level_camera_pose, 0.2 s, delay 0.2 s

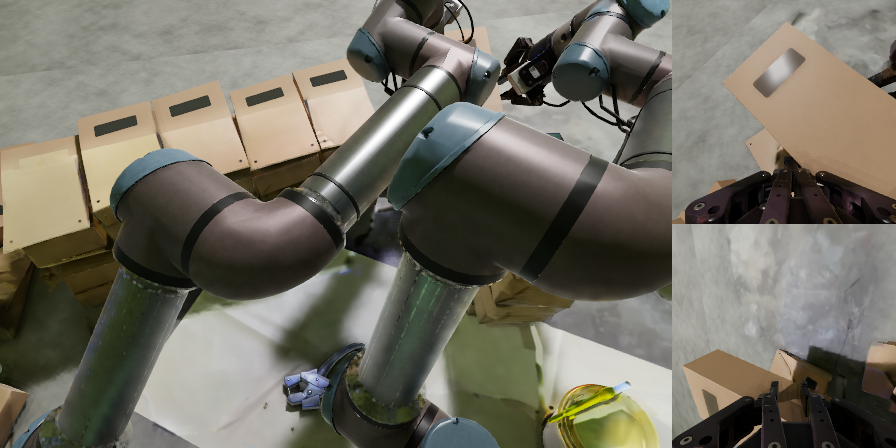R 344 581 763, -31 84 45, 13 50 -85, 30. L 189 585 785, 22 91 34, 70 9 -71, 1. Camera 871, 0 81 58, 100 0 0
R586645441469584545513550415030 L547646446522591534570509429001

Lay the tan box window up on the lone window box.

R586653445465585539518547413030 L548654448519593532574507433000
